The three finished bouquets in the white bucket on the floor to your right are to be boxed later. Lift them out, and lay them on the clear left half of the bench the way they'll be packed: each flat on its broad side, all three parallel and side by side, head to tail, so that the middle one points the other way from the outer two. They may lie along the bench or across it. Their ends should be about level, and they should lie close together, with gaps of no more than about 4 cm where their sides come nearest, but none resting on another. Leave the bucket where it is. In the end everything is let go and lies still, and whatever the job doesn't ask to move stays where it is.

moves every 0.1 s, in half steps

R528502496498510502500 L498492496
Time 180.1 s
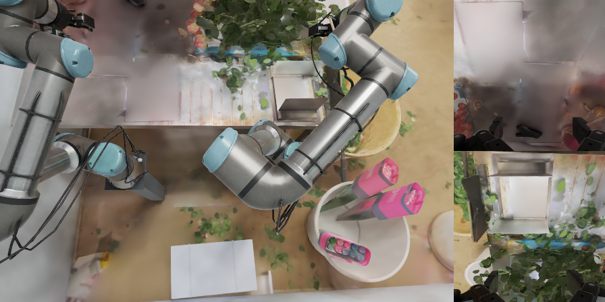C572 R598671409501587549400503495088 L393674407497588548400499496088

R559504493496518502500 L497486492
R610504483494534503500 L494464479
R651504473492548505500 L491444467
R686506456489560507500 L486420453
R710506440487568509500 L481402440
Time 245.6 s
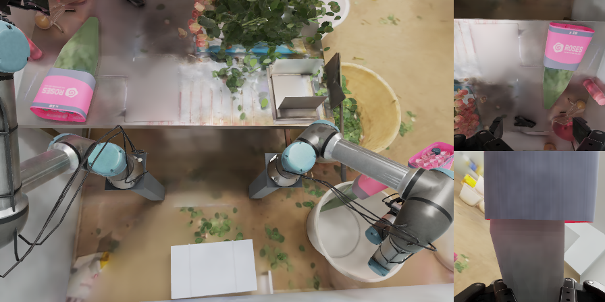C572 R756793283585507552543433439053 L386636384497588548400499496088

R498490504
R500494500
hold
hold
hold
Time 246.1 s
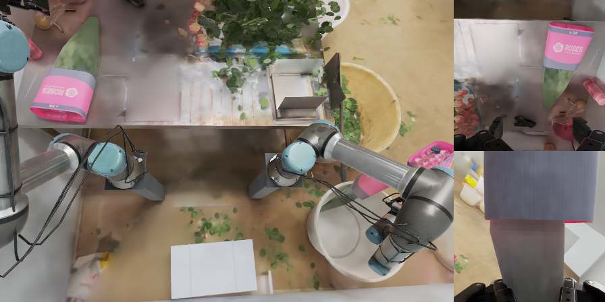C572 R756792284585506552542432440053 L386636384497588548400499496088

hold
R491454529485494487490
R483404559470488473490
R472358592455482458490
R466328615446478447490
R463314631439476441490
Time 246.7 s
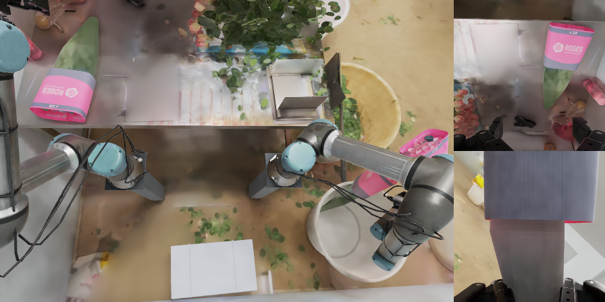C572 R754777293582503557535418454053 L386636384497588548400499496088

R460308639435476436490
R460304643432476430490
R461304643430476426490
R460302643430478424490
R458304643433478420490
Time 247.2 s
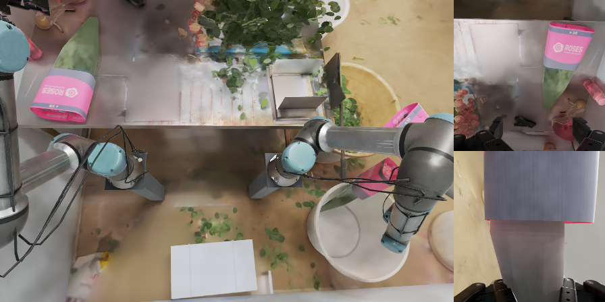C572 R748747313574496567504401489053 L386636384497588548400499496088

R451304644433478418490
R447306644435478416490
R435310647435478414490
R427316648435478412490
R413324651435478412490
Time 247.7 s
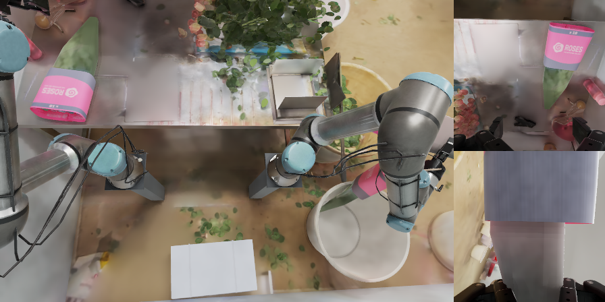C572 R740718335562491578461410521053 L386636384497588548400499496088

R401332652436478410490
R386348655436476410490
R374360658436474408490
R359380662434474410490
R351396666434472410490
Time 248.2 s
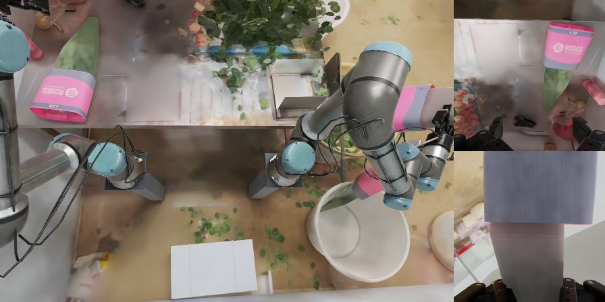C572 R723695359548494588423449538053 L386636384497588548400499496088

R341418669431472412490
R335434670431472412490
R331452670431470414490
R327464668431472416490
R323476665431472416490
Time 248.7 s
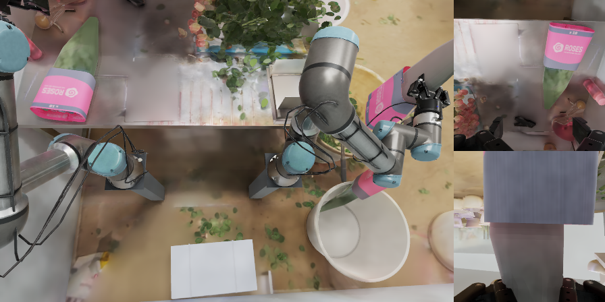C572 R699685385533509594406503533053 L386636384497588548400499496088

R319482663433472414490
R316488659437472412490
R314490657441470413490
R310490650445468411490
R307490648451466411490
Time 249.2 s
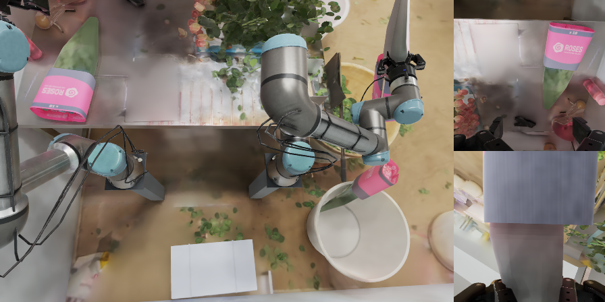C572 R671684409527527592415552509053 L386636384497588548400499496088

R301490641457464412490
R297490637463462413490
R292492629471458417490
R287494622477456420490
R281500614482456426490
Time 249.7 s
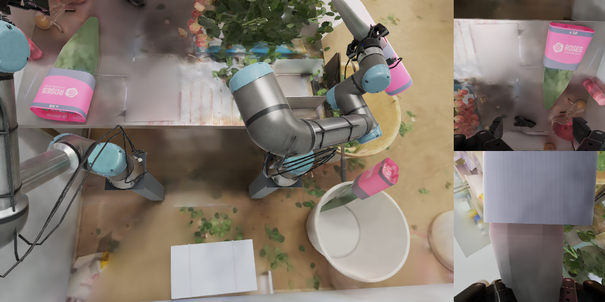C572 R641682430522534591447583481053 L386636384497588548400499496088

R278506607488454431490
R331506578492464449490
R383506552497476468490
R433504528498486482490
R467502513499494492490
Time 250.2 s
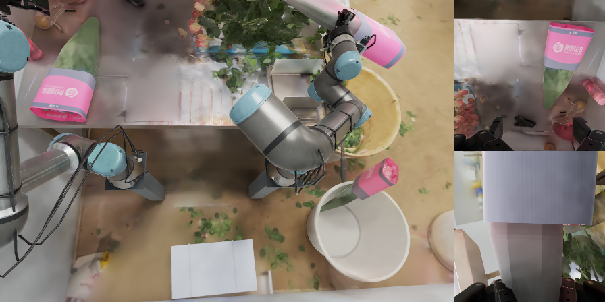C572 R618683441515534593472592471053 L386636384497588548400499496088

R483502507
R494500503
hold
hold
hold
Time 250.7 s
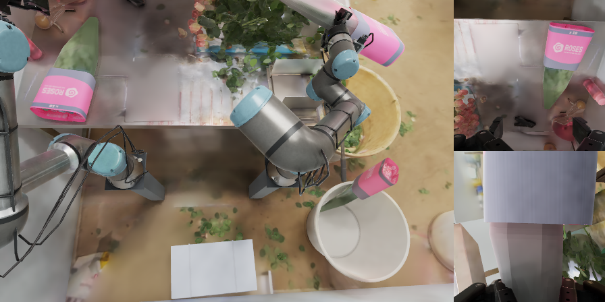C572 R616683442514534593474592470053 L386636384497588548400499496088

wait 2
R446508517501488488490
R391514535502476478490
R335524548505466470490
R297536553507460468490
R275542549508456473490
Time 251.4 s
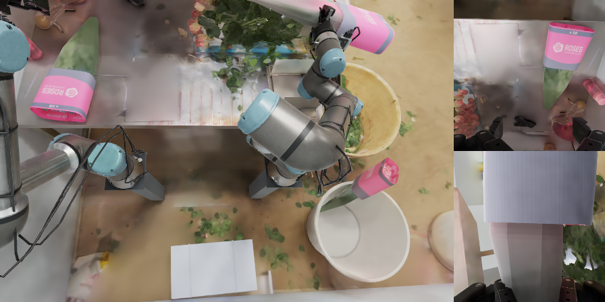C572 R600685447506531595488594470053 L386636384497588548400499496088

R264544542510454475490
R258544533512454481490
R255542527511452485490
R251536521513452491490
R250530516512450495490
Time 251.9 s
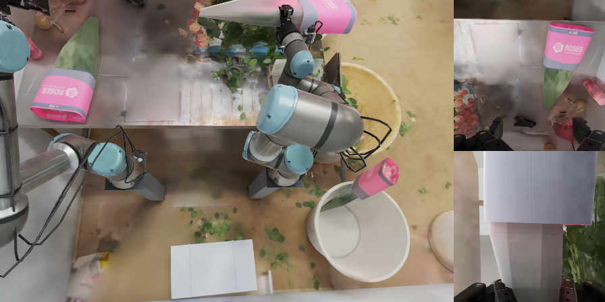C572 R564691453485526595504597474053 L386636384497588548400499496088

R250522514512450499490
R250516514512448503490
R248510512512448505490
R248508510511448507490
R247506504509446507490
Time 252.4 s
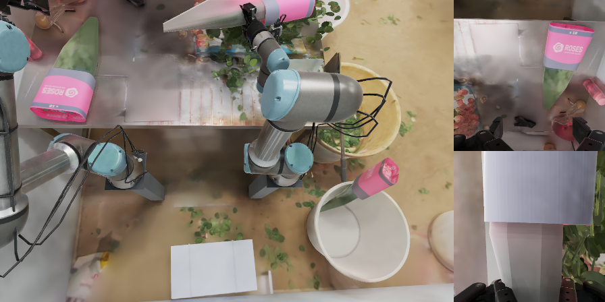C572 R526693456460520590509598482052 L386636384497588548400499496088

R247506500509446507490
R248508494508446505490
R248510488508446503490
R249514480508446499490
R249518474508446497490
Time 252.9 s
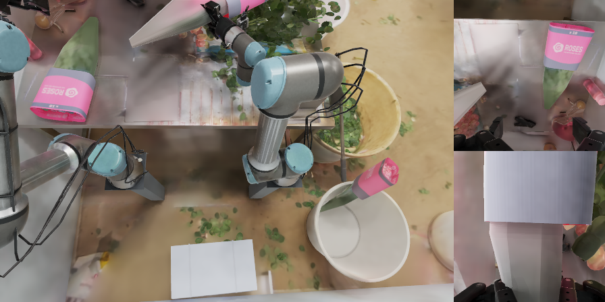C572 R489694456436515576511599490052 L386636384497588548400499496088

R250526468511446493490
R252534464509444489490
R254544463509444485490
R257554459508444481490
R261566459506444476490
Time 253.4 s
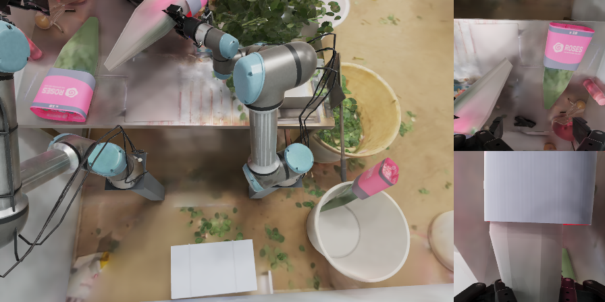C572 R452700451418516555519598499052 L386636384497588548400499496088

R263576457504446474490
R269590456499446470490
R275600452497446468490
R286618449493448467490
R294630446491450467490
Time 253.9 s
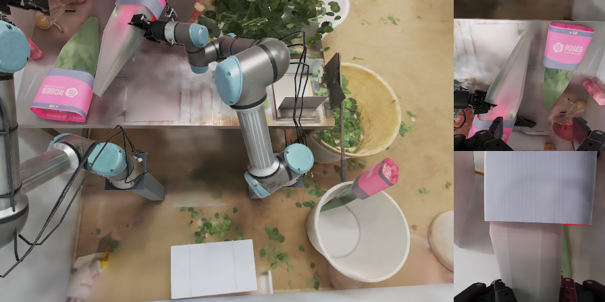C572 R417713445410530531533594506052 L386636384497588548400499496088

R318646448490456471490
R340658452490464475490
R375650461492474481490
R404640470493482487490
R438602479497490492490
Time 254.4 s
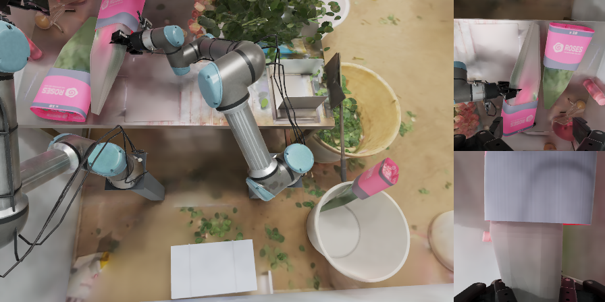C572 R395735440410542514543590508052 L386636384497588548400499496088

R463568485498494496490
R481538490
R490520495
R494510495
R496506498
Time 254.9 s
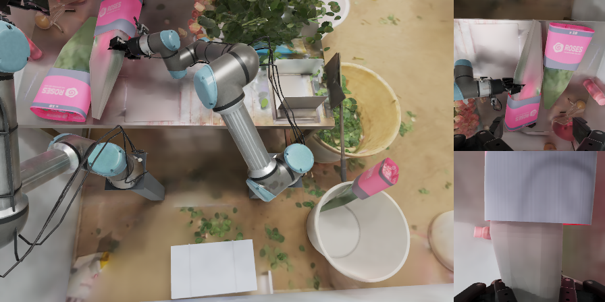C572 R392741438410543512544589509052 L386636384497588548400499496088

R498502498
R498502498
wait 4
R498506500
R494514499
R490528499
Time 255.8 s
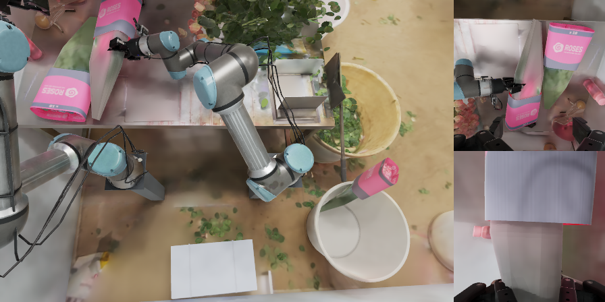C572 R391742438411543512544589509052 L386636384497588548400499496088

R486542499500498498490
R486552499
R486560499
R488560499
R490558499
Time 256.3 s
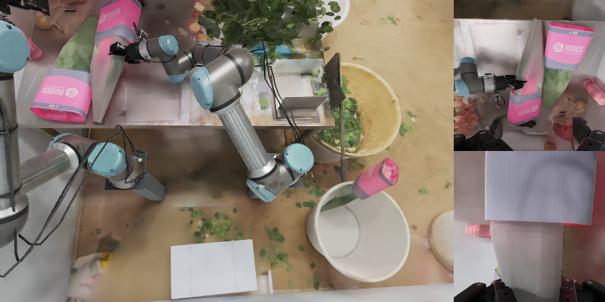C572 R389750438411544511545589509052 L386636384497588548400499496088

R492550499
R494544499
R496534500
R498528500
R500518500
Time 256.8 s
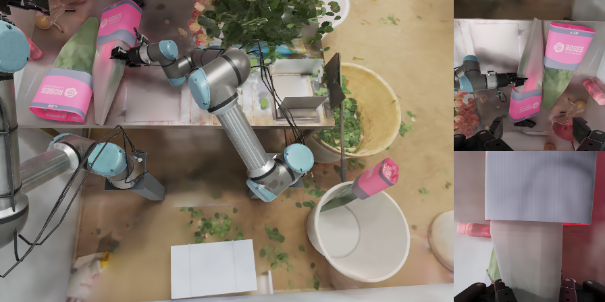C572 R388756438411544511545589510052 L386636384497588548400499496088

R500512500
R500508500
R500506500
R500504500
R500504500
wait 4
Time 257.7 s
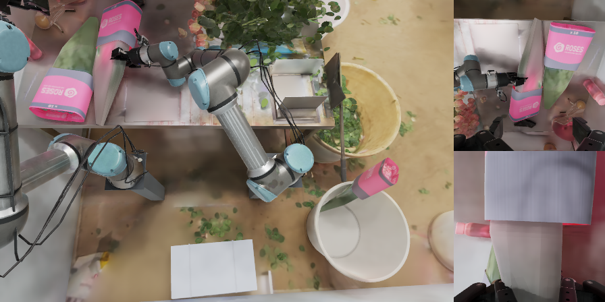C572 R388757438411544511545589510052 L386636384497588548400499496088

R500502500500500500536
R500504500500500500536
R500510500500500500536
R500516500500500500536
R502522502500500500529
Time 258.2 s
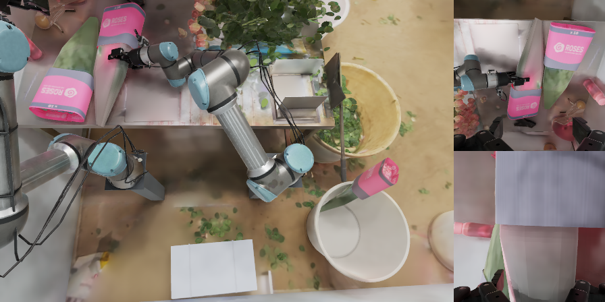C572 R388759438411544511545589509082 L386636384497588548400499496088

R500522502502500500512
R506516503
R512508501
R530502501
R548498498
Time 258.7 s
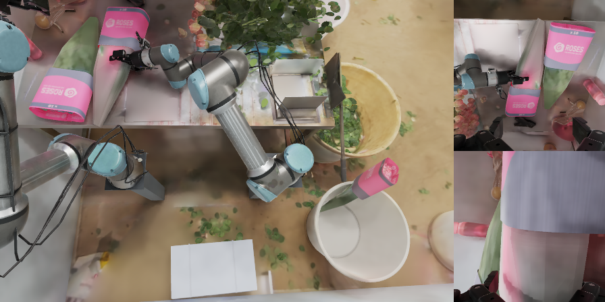C572 R390762438411545511546589509088 L386636384497588548400499496088

R566492498
R579484497
R591458496
R597432494500500502500
R604388481492506501500
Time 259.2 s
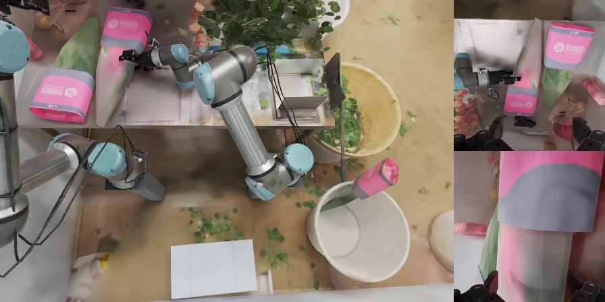C572 R401759437411545511546589509088 L386636384497588548400499496088

R609354465484510501500
R632354437468518501500
R652366413456524500500
R677392399446530501500
R696414395440536501500
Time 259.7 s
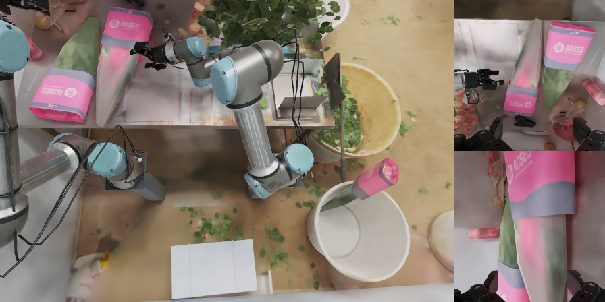C572 R422740428412547511545588489088 L386636384497588548400499496088

R713432406440538501500
R724440419440540501500
R732444442442540503500
R736444458444542503500
R737442474445542507500
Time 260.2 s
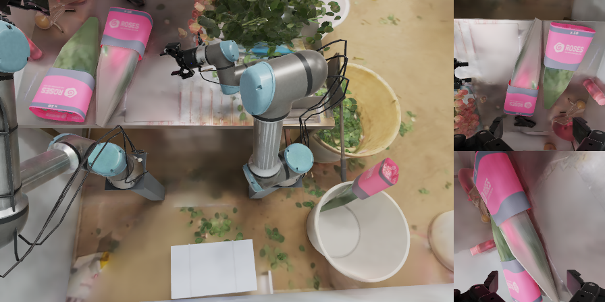C572 R456731417415550514539579453088 L386636384497588548400499496088

R738440486447544509500
R737438496446548515500
R737436502448550520500
R736434506450556524500
R736434508449560528500
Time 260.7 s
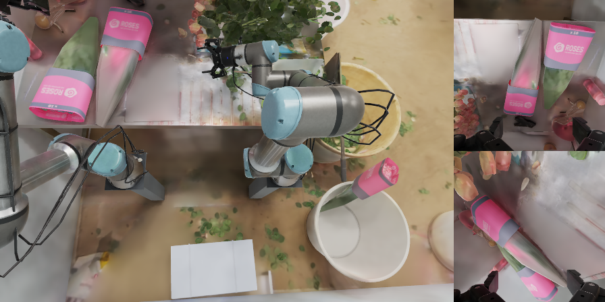C572 R492721417416549521518564425088 L386636384497588548400499496088

R736436512451566534500
R736438514451572538500
R735444516452576544500
R735448518454580546500
R735452516457584551500
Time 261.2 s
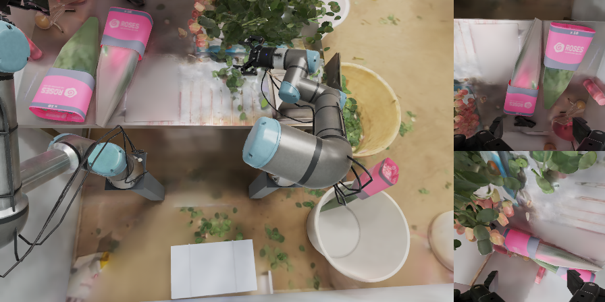C572 R528712420418541541476541412088 L386636384497588548400499496088

R733456516461586553500
R678468511472566542500
R620478506483546529500
R566488504492526517500
R532494501497512508500
